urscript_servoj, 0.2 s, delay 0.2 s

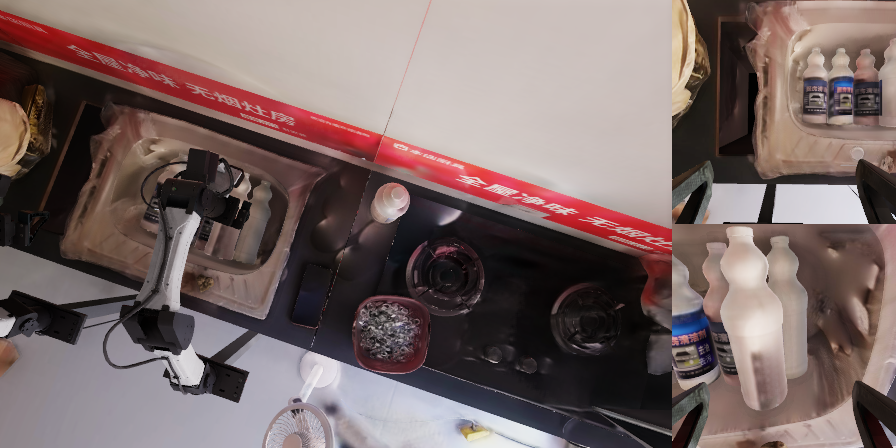R joints 11 124 113 -77 6 13, 423 -166 110, 6 -9 -99, -3 -100 9, 97. L joints -15 78 97 -83 -7 -14, 280 177 295, 45 2 -89, 2 -100 -1, 98. Camera 375 -464 1123, 10 3 -99, 32 -95 0
servoj([0.1890, 2.1573, 1.9750, -1.3489, 0.1020, 0.2183]) # right
rq_move(2) # right
servoj([-0.2588, 1.3675, 1.7009, -1.4541, -0.1276, -0.2503]) # left
rq_move(0) # left

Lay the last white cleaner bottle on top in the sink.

servoj([0.1117, 2.0285, 1.6772, -0.7764, 0.4972, 0.2573]) # right
rq_move(1) # right
